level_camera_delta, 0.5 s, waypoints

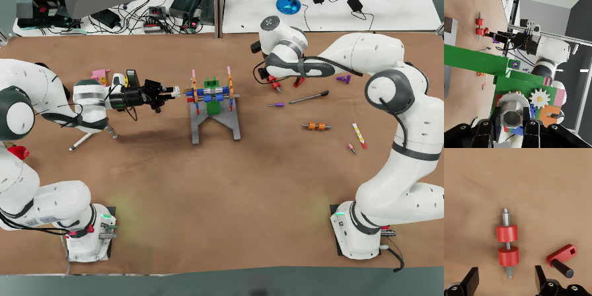R 241 1073 823, 21 97 12, 88 -24 40, 72. L -200 919 621, 99 2 13, -1 -98 21, 27. Camera 1172, 0 92 39, 100 0 0

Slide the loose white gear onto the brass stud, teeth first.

R499507499500497499499 L500500500500500500473
